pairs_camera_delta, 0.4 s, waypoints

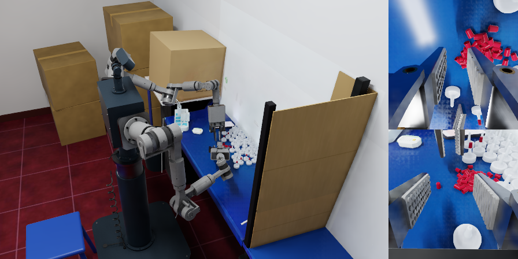R 139 104 1996, 3 -17 99, 100 3 -3, 44. L 139 51 2079, 6 96 29, 98 -11 16, 21. Camera 1275, 0 -83 -56

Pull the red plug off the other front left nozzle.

R: position x=-26 y=-65 z=+15 rotation rx=+0.2 ry=-11.0 rz=-8.3 grip=+1 | L: position x=+38 y=-74 z=+27 rotation rx=+0.3 ry=-0.3 rz=+0.1 grip=+2
